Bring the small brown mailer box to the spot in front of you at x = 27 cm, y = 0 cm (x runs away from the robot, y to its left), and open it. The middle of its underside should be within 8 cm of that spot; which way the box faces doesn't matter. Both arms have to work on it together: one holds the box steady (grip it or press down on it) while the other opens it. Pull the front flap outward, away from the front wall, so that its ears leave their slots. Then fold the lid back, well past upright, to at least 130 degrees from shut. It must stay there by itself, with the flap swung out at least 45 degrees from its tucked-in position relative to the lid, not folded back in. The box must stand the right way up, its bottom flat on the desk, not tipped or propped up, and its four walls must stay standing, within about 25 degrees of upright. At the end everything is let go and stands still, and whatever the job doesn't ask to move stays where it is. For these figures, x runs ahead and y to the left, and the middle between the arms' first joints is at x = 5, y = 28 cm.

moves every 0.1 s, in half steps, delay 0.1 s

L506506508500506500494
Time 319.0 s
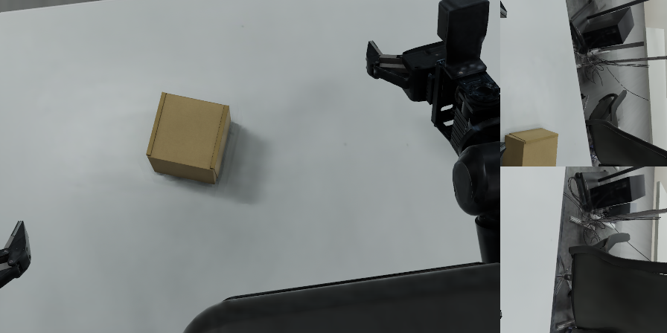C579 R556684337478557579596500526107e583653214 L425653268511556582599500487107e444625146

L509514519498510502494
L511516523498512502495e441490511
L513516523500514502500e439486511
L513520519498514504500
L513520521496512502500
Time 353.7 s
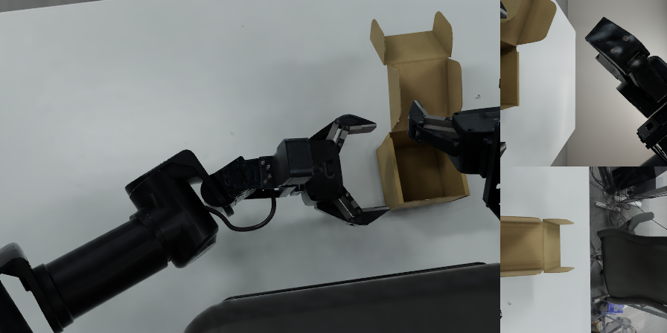C579 R565662304492571570599499512107e611642207 L552679285599506512512500401106e435646229

hold
hold
hold
hold
hold
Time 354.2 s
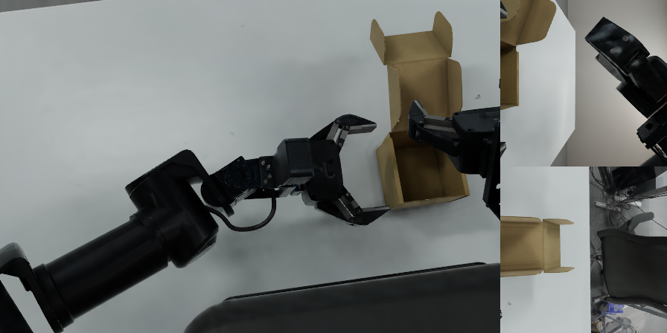C579 R565662304492571570599499512107e611642207 L552679285599506512512500401106e435646229

hold
hold
hold
hold
hold
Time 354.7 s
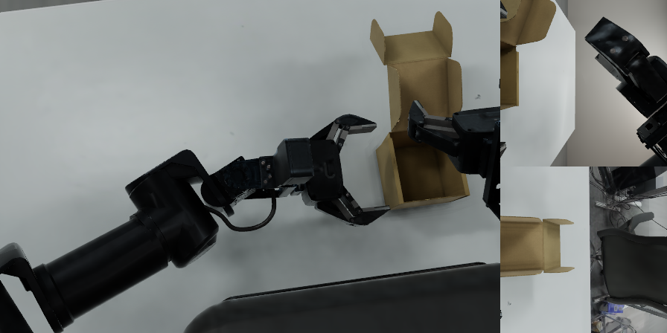C579 R565662304492571570599499512107e611642207 L552679285599506512512500401106e435646229

done
